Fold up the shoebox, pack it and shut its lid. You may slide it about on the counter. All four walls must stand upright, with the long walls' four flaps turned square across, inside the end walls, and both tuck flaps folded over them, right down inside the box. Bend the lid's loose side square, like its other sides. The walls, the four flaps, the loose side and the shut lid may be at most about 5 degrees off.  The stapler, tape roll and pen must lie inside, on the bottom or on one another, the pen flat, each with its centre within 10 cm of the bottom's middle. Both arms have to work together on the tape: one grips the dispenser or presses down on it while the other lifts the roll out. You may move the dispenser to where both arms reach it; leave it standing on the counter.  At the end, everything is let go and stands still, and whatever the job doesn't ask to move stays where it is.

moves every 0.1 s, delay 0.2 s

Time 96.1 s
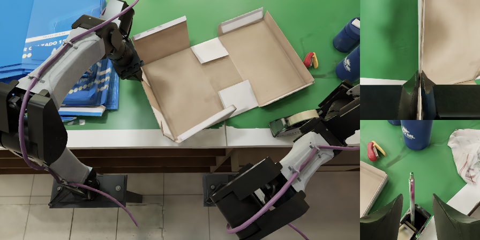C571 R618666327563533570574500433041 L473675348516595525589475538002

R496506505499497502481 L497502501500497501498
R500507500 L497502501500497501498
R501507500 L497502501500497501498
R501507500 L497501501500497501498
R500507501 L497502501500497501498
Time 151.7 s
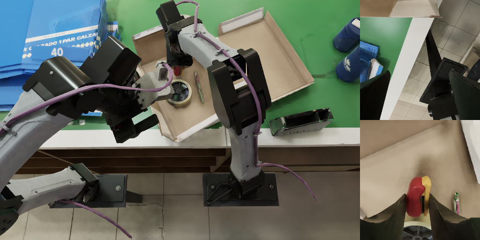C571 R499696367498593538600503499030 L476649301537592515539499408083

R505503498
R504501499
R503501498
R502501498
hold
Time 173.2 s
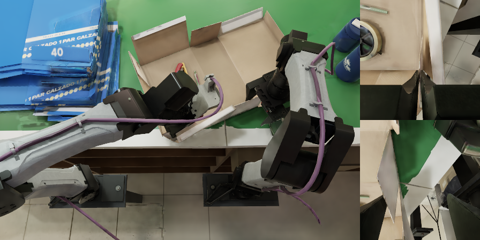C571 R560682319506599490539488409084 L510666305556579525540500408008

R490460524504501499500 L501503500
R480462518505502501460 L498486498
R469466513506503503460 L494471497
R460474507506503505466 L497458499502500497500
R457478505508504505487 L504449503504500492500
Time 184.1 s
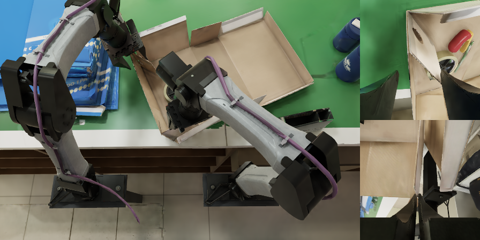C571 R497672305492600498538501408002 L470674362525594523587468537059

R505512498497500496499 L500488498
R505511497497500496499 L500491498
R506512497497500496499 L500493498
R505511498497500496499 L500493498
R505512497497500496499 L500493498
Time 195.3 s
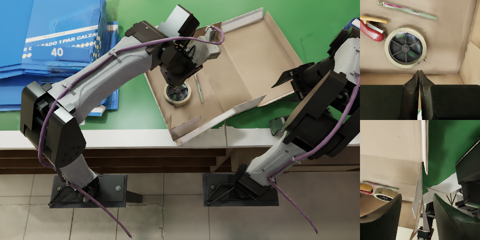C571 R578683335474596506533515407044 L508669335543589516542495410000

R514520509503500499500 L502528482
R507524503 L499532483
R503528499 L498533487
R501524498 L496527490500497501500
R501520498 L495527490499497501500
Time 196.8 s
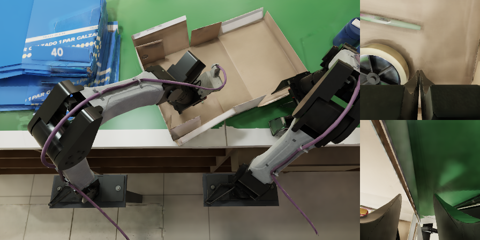C571 R583700338476597509534517407035 L512694328545587518537499407000

L493517492498498503500
L493514493498498502500
L494511493498498502500
L494510493499498502500
L494510493499498502500
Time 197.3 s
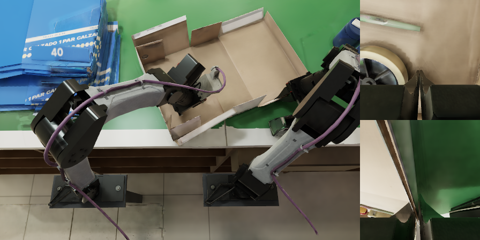C571 R584700338475596510535519408003 L512697328545587518537499407000

L494510493499498502500
L493510493498498502500
L493510493498498502500
L493510493498498502500
L493510493498498502500
L493510493498498502500
R500493500501502496498 L493510493498498502500
R499485500502502493498 L493510493498498502500
R496475497503502490498 L493510493498498502500
R496466496505502486498 L493510493498499502500
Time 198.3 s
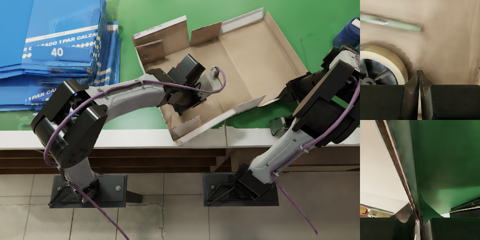C571 R584700338475596510535519408003 L512697328545587518538499408000

R493456496507502483498 L493510493498499502500
R490452495507502482498 L493510493498499502500
R486452493508502481498 L493509493
R483454492508502481498 L493509493
R479455491508503481498 L493509493
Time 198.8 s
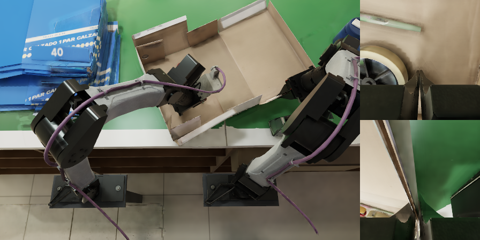C571 R582690338492598518538519410003 L512697328545587518538499408000

R476457490508503482498 L493510493498499502500
R473460488508503482498 L493510493
R472463486508503482498 L493510493498499502500
R469467485509503483498 L493509493498499503500
R468470484509504484498 L493509493498499503500
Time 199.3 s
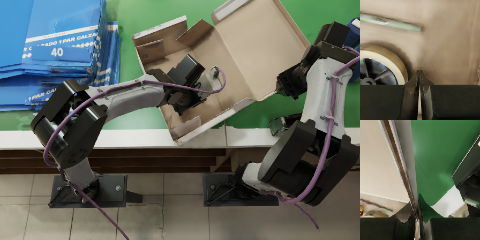C571 R575674335517595528544518412003 L512697328546587519538500408000

R467475484509504484498 L493509493498499503500
R469479484508504486498 L493509493498499503500
R479488488506504491498 L493509493498499503500
R482491489506505492498 L493509493498499503500
R483493490506504493498 L493509493498499503500
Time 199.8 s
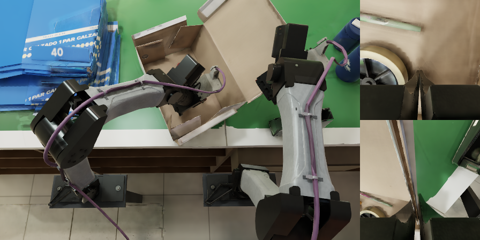C571 R563663330538585537549515414003 L512697328546587519538500408000

R483494490506504494498 L493509493498499502500
R486496491506504496498 L493509493498499502500
R487497492506504497498 L493509493498499503500
R489498493505504498498 L493509493498499503500
R490498493505504499498 L493509493498499503500
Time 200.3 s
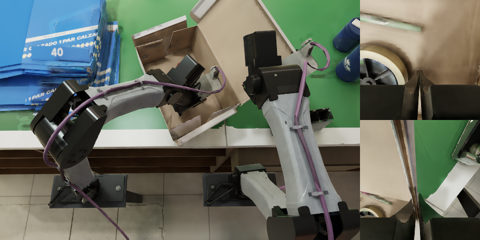C571 R557660327547579540551513415003 L512697328546587519538500408000

R490499493505503499498 L493509493498499503500
R490499493505503499498 L493509493498499503500
R490499493505503499498 L493509493498499503500
R493499494504503501498 L493509493498499503500
R496500496504503502498 L493509493498499503500
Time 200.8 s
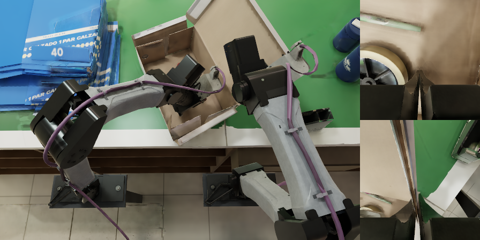C571 R553658326552574542552512415003 L512697328546587519538500408000

R498500497503503502498 L493509493498499503500
R498501497503503502498 L493509493498499503500
R498501497503503502498 L493509493498499503500
R499501497503503502498 L493509493498499503500
R499501497502502503498 L493509493498499503500
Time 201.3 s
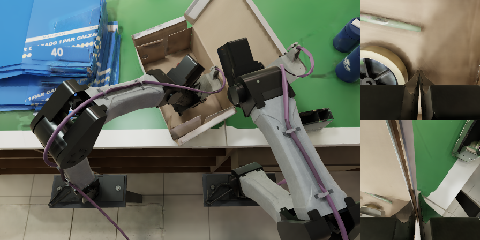C571 R552658325553573543551513415003 L512697328546587519538500408000

R500501497502502502498 L493509493498499503500
R499501498 L493509493498499503500
R499501498 L493509492498499503500
L493510492497499503500
L493510492497499503500
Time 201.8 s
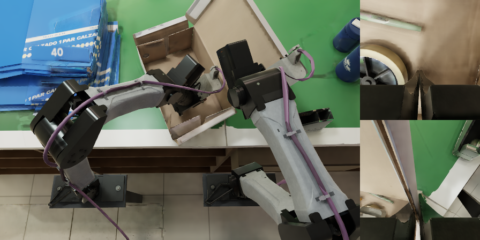C571 R552658325553573543549515414003 L512697328546587519539500408000

L493509492497499502500
R500501500 L491495494497499503500
R500501501 L488480496497499503500
R501502501499499500498 L489472499
L494460513
L499448527505500494500
L501442535507500492500
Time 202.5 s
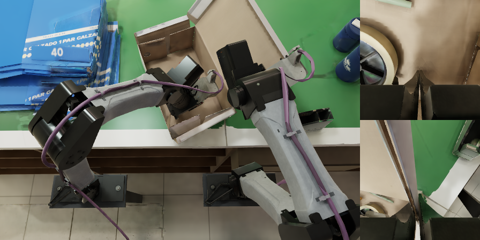C571 R552658325553573543549515414003 L507697324538592512539496408000

L501441538508501491500
L501443539508502492500
L499445540507502493500
L502447542508503489540
L505453542509503485540
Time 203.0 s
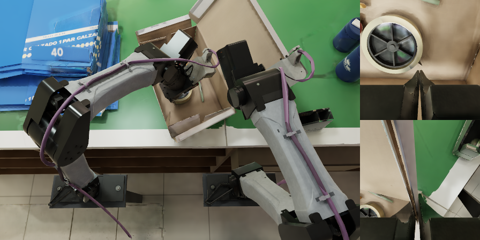C571 R552658325553573543549515414002 L504683334538591514542496409000

L505461538508503485540
L507462536508504484521
L511459538509504482514
L512459538509504482500
L512461539509504482500
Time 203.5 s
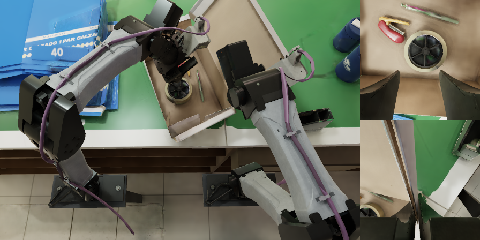C571 R552658325553573543549515414002 L503669348551583521542498409057

L511463541509504482500
L510464541509503482500
L509466543509503483500
L510468543508504484500
L510469545508504484500
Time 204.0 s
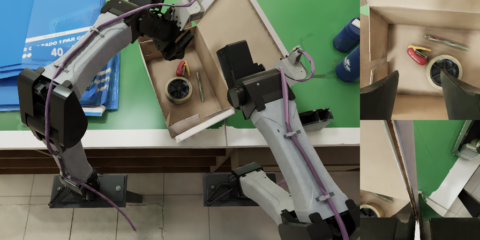C571 R552658325553573543549515414002 L505659363566570528541498409059

L507475532507503488500
L507475531508503488500
L509474533508503487500
L509474536508502486500
L504480526505502489500
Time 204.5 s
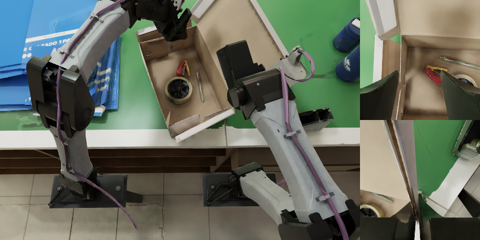C571 R552658325553573543549515414002 L508655377576557531539498408059

L506484519503501493500
L509484518503501495500
L510484518504501496500
L509488514503501496500
L507489511502501497500
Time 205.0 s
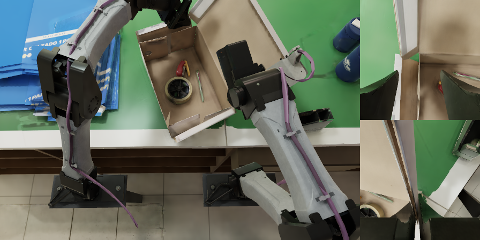C571 R552658325553573543549515414002 L511653387580550533538499408059

L505488508502501497500
L505487508502501497500
L506488507502501497500
L508489508502501497500
L508490506502501497500
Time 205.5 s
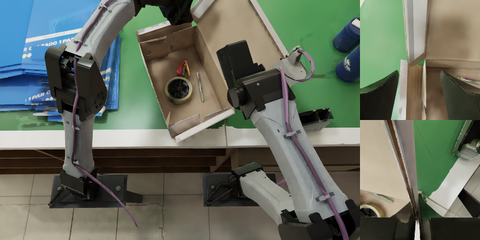C571 R552658325553573543549515414002 L512654390580549533539499408059

L507489504502501497500
L505487502502501497500
L505485502503501497500
L504485503503501497500
L504485503503501497500
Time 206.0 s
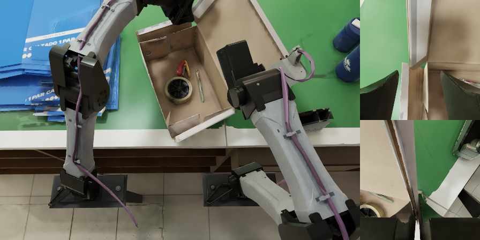C571 R552658325553573543549515414002 L513656391581549533539498408059

L504487502502501498500
L503492501
L502498500
L500502499
L499504499
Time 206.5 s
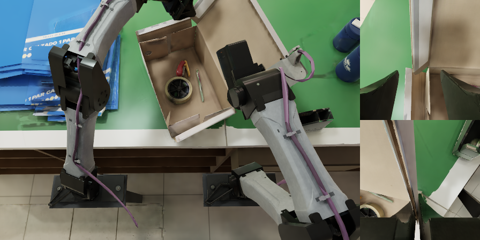C571 R552658325553573543549515414002 L514651392582546534538500408059

hold
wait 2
L506502502501501499500
L512504504502501497500
L517506506502502496500
L519508505501503496500
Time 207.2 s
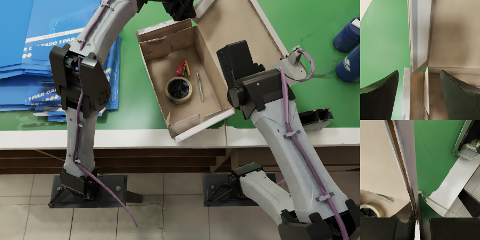C571 R552658325553573543549515414002 L515652392582546533538499407059

L513508503500502498500
L511505505501501497500
L511499506502501497500
L511498505502501497500
L509500504501501498500
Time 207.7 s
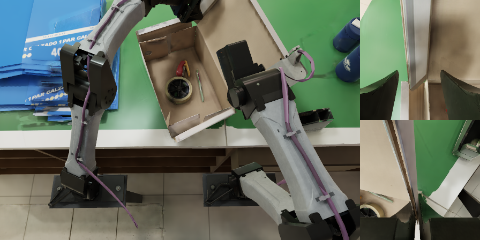C571 R552658325553573543549515414002 L520656394585543531535499406059

L506499502
L503497502
L502496502
L501496502
L502496500502500499460
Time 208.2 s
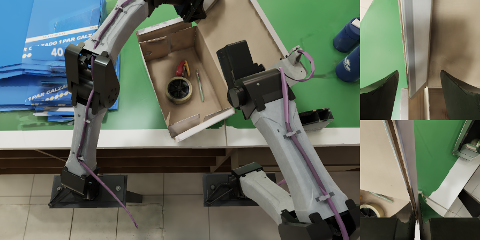C571 R552658325553573543549515414002 L523657395585542530534498406059

L502498498502500499460
L502500495501500499460
L501503491499500500480
L498504492499499502489
R499500500498497499499 L491504497499496503500
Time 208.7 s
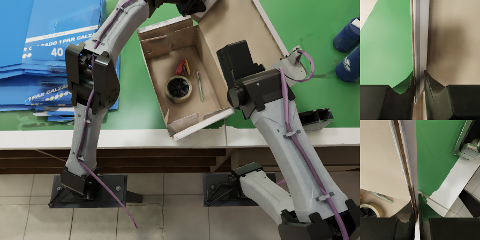C571 R552658325553573543548516414002 L525655394588538529531499405006

R499500500498497499499 L491504496499496503500
R499500500498497499499 L491504496499496503500
R499500500498498499499 L491504496498497503498
L490504497498497503498
L490503497498497503498
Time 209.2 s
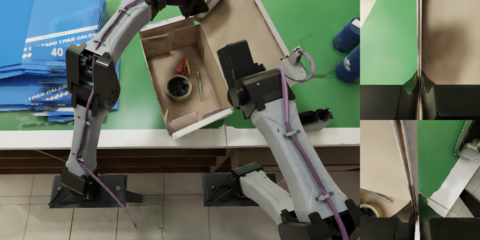C571 R552658325553573543548516414002 L527655393588537529531500405002

L491504497498497503498
L491503497498497503498
L492503497498497503498
L494503497499498502498
L496502498
L498503497
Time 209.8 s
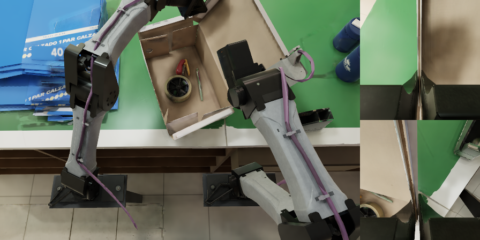C571 R552659325552573543548516414002 L525655393587539531533501406002

R502499500 L500503498
R502499500 L501503498
R502499500 L501502498
R502499500 L501502498
R502499500 L501502498
R502499500 L501502498498501500538
R502499500 L501502498498501500538
R502499500 L502497502501501499526
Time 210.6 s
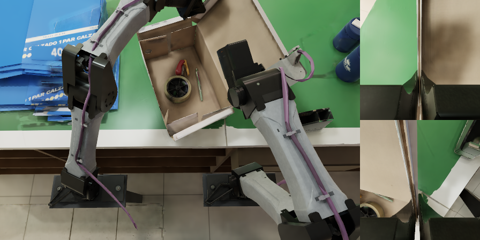C571 R552659325552574543549516414002 L524656392586541531534500406007

R502499500 L503494505503501498500
R503499500 L489489502504501497500
R503499500 L476484499504502496500
R502499500 L460485499502501497500
L454473505506501496500
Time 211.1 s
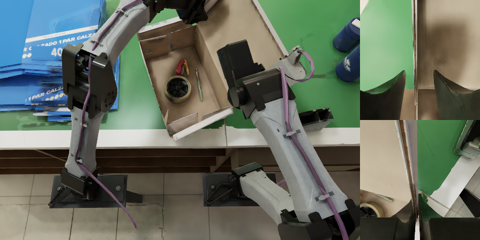C571 R552659325552574543549516414002 L523658391586541529533497406039

L467468505508502497500
R502499500 L471473508508503498500
R502499500 L470482510507503499500
R502499500 L477483511508503499500
R502499500 L476486518507502505478
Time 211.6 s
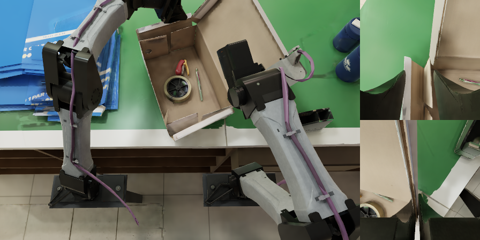C571 R552659325552574543549516414002 L508658392587540529534493406039

R502499500 L479491520505502511478
R502499500 L485500525511502514487
R502499500 L486512528516501515500
R502499500 L486523526513500515500
R502499500 L487528523509499514500
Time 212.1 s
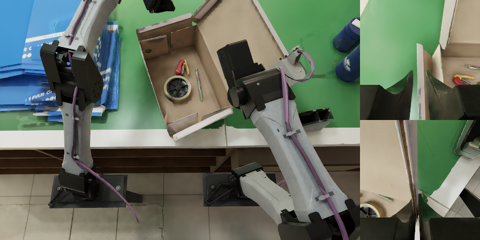C571 R552659325552574543549516414002 L500655396584547528533497405018

R502499500 L491533519505499511500
R502499500 L493536514502499509500
R502499500 L498530504498500507500
R502499500 L501524496496500506500
R502499500 L504514488495500506500
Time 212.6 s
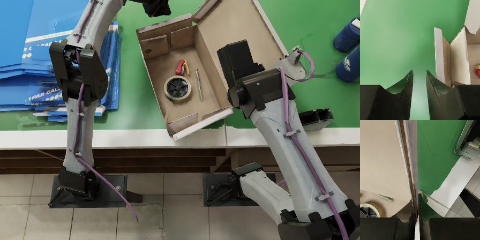C571 R552659325552574543549516414002 L497666401577556530533505406018

R502499500 L507508483494501506500
R503499500 L509505481494501506500
R503499500 L509499484497501504500
R502499500 L506494489
L504493488
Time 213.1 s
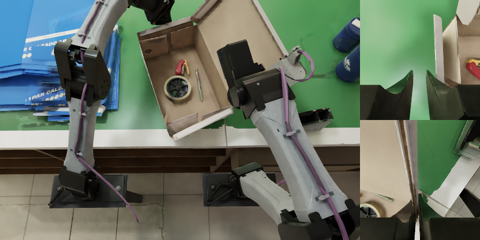C571 R552659325552574543549516414002 L498671396574563524532498405017

L503486493503499501500
R502499500 L503478497505499500500
R502499500 L502463499507500499500
R502499500 L501452499507500499500
R502499500 L501451499508500499500
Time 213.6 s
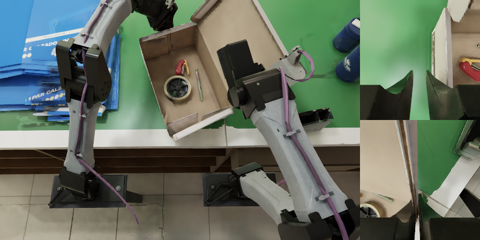C571 R552659325552574543549516414002 L500675392573565521532495405017

R502499500 L503450504511500498500
R502499500 L502462503509500498500
R502499500 L502468502508500499500
R502499500 L502471502507500499500
R502499500 L502471502507500499500
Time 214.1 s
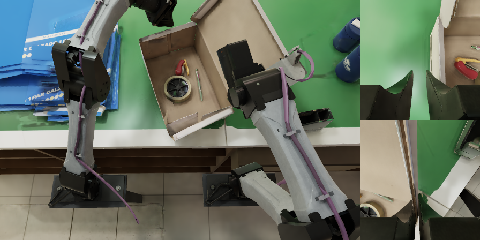C571 R552659325552574543549516414002 L499668392573564522532496405017

R502499500 L502471502507500499500
R502499500 L502471502507500499500
R502499500 L502474501506500499500
R502499500 L502481500504500499500
R502499500 L501493500
R502499500 L500503500
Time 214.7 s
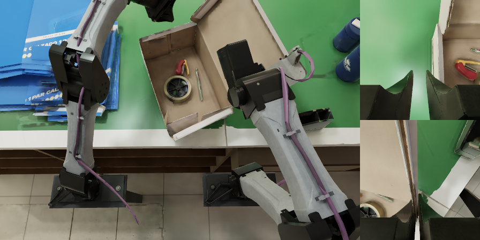C571 R552659325552574543549516414002 L500662392574562526532501405017

R502499500 L499507500
R502499500 L499507500
R502499500 L500506500
R502499500 L500506500
R502499500 L500506500
R502499500 L500506500
R502499500 L500506500
R502499500 L500506500
R502499500 L500506500
R502499500 L500506500
R502499500 L500506500
R503499500 L500506500
R503499500 L500505500
R502499500 L500505500
L500505500
L502505492498500501528
R502499500 L505505484497500502528
R502499500 L508501477497500502516
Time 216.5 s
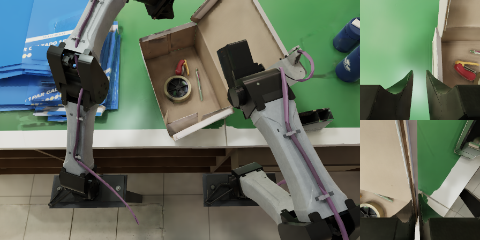C571 R552659325552574543549516414002 L500660392574562526532502405023

R502499500 L510486476
R502499500 L508486482
R502499500 L503484491
R502499500 L499482498503499500500
R502499500 L497479500504499499500
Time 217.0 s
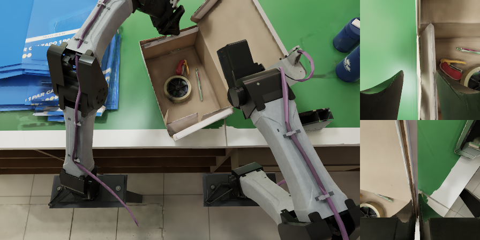C571 R552659325552574543549516414002 L503666384573565521531496405045

R502499500 L498485500505499499500
R502499500 L498491501505500499500
R502499500 L498496500504500499500
R502499500 L498494499503500499500
R502499500 L498494499503500499500
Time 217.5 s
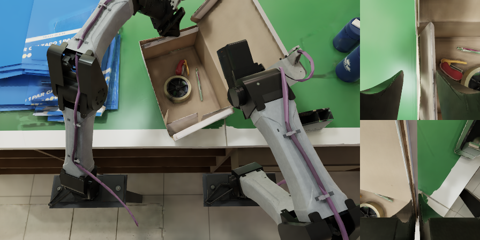C571 R552659325552574543549516414002 L503667384572566522532496405045

R502499500 L499491501504500499500
R502499500 L499492500504500499500
R502499500 L499492500504500499500
R502499500 L498493500504500499500
R502499500 L499491500504500499500
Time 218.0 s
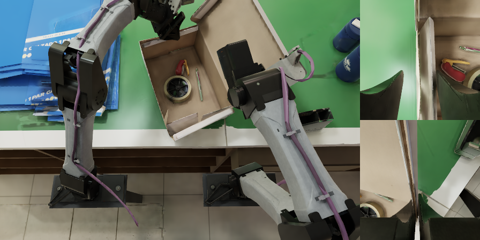C571 R552659325552574543549516414002 L503672384572566522532496405045

R502499500 L499488500504500499500
R502499500 L499484500504500498500
R502499500 L499483501504500498500
L499482500504500498500
L499482500504500498474
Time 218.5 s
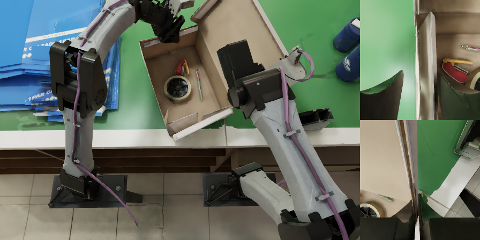C571 R552659325552574543549516414002 L503674384572566521532496405045

R502499500 L499482500504500498474
L500484501504500499485
L500490501
L500498501
hold
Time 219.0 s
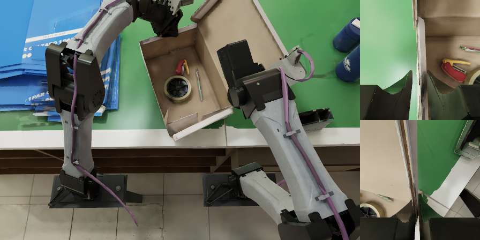C571 R552659325552574543549516414002 L503670384573565524532499405020

R502499500 L500502501
hold
L500502501
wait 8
L500503501500500500495
L500504501500500500495
L500506501500500500494
L500507501499500500494
L499509500499500500495
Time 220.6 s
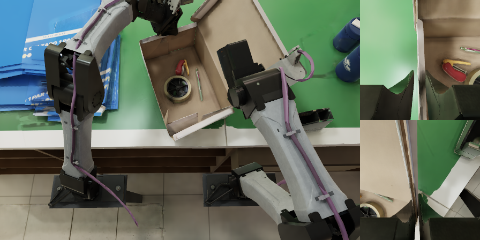C571 R552659325552574543549516414002 L503669384573564525532500405014

L499511499498501500495
L499513499498501500495
L500515498498501500495
L500516498498501500495
L500517497497501500507
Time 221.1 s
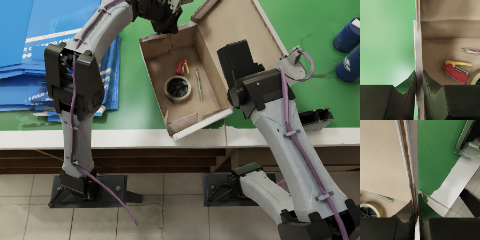C571 R552659325552574543549516414002 L503669385573564526533501405008

L500519495496501501500
L500520494495502501500
L500521495496502501500
L500522496496501501500
L500522495495502501500
L500522495495502501500
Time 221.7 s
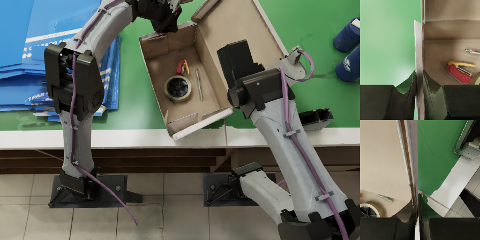C571 R552659325552574543549516414002 L503669386573563527533503406008

L500522494495502501500
L500522494495502501500
L500522494495502501500
L500522494495502501500
L500521495495501501500
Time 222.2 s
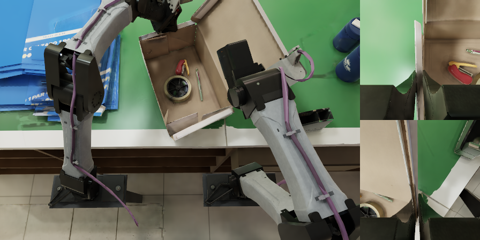C571 R552659325552574543549516414002 L503669386573563527533503406008

L499513497497500501507
L500497500
L500500500500500500500
L500500500500500500507
hold
